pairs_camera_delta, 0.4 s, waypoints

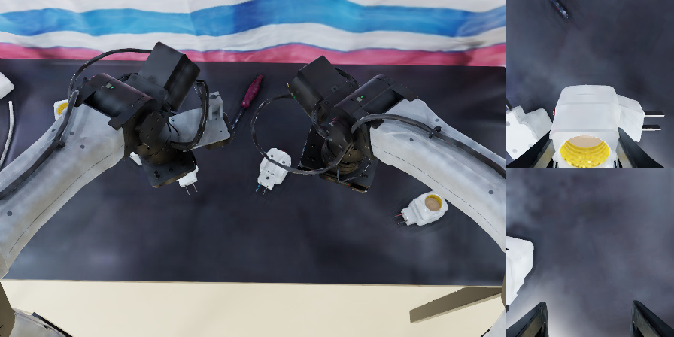R 119 5 817, -4 28 96, 95 31 -5, 56. L -118 -17 805, 11 19 98, 41 89 -22, 36. Camera 855, -2 -36 -93

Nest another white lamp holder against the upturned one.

R: position x=+126 y=+25 z=-17 rotation rx=+6.8 ry=-6.2 rz=-28.7 grip=+7 | L: position x=+99 y=-38 z=+12 rotation rx=+1.6 ry=+11.0 rz=+50.0 grip=-36
